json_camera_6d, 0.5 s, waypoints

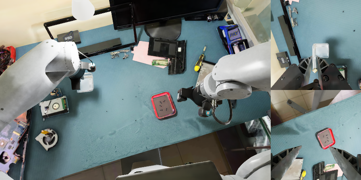R 195 48 731, -21 32 93, -97 -21 -15, 78. L -213 -62 783, -2 8 100, 7 99 -8, 11. Camera 824, 0 -29 -96
{"right": {"position": [0.195, 0.048, 0.731], "rotation": [-0.150, 0.925, -0.349, -0.966, -0.211, -0.146], "gripper": 0.078}, "left": {"position": [-0.213, -0.062, 0.783], "rotation": [0.998, -0.067, 0.022, 0.068, 0.994, -0.082], "gripper": 0.011}}

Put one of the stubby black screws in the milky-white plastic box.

{"right": {"position": [0.196, 0.048, 0.731], "rotation": [-0.151, 0.925, -0.349, -0.966, -0.214, -0.147], "gripper": 0.078}, "left": {"position": [-0.207, -0.063, 0.761], "rotation": [0.997, -0.069, 0.020, 0.071, 0.994, -0.084], "gripper": 0.020}}
